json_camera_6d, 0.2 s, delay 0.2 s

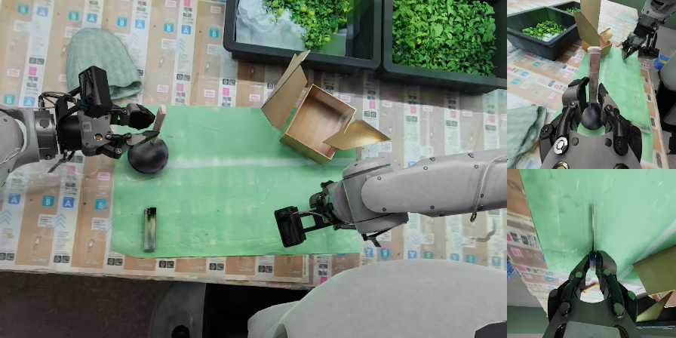R 141 79 876, -16 17 97, -28 -95 12, 10. L -176 -70 737, 90 -12 43, 26 92 -29, 15. Camera 861, 15 -18 -97
{"right": {"position": [0.141, 0.079, 0.876], "rotation": [-0.947, 0.257, -0.195, -0.283, -0.952, 0.120], "gripper": 0.010}, "left": {"position": [-0.176, -0.070, 0.737], "rotation": [0.356, -0.375, -0.856, 0.263, 0.919, -0.293], "gripper": 0.015}}

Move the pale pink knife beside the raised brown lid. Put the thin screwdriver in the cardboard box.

{"right": {"position": [0.120, 0.016, 0.811], "rotation": [-0.920, 0.341, -0.193, -0.360, -0.930, 0.071], "gripper": 0.000}, "left": {"position": [-0.187, -0.059, 0.762], "rotation": [0.355, -0.375, -0.857, 0.264, 0.919, -0.293], "gripper": 0.000}}
